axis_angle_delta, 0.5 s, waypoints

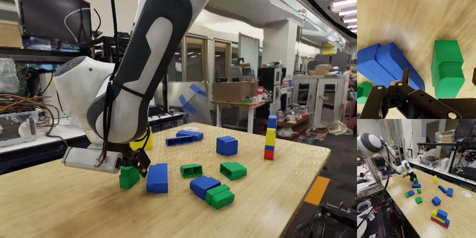R 632 291 37, 25 -41 -88, 84 55 -1, 87. Camera 106 499 316, 79 -58 -21, -59 -81 -1

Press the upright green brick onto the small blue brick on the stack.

position: 0.4 0.2 -0.7; rotation: 0.99 -0.14 -0.04 1.1
